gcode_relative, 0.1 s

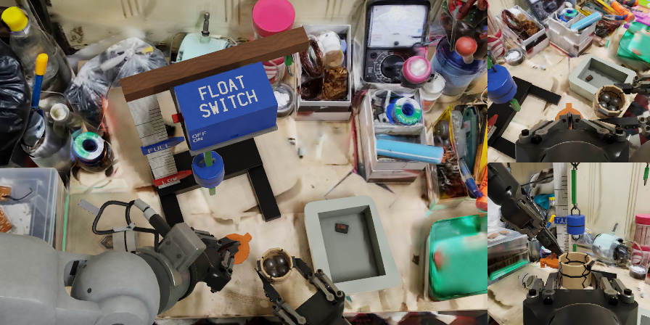R 327 -82 181, 78 57 -26, 59 -81 -2, 46. L 357 -29 193, 38 -45 -81, -76 -65 0, 4. Camera 121 -30 1148, 36 -2 -93, -4 -100 0

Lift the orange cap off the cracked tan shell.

T1 G91 G1 X0.0 Y0.0 Z0.0 A0.0 B0.0 C0.0 S0.0
T2 G91 G1 X1.4 Y-5.4 Z-8.6 A-0.5 B-0.1 C-2.3 S0.0
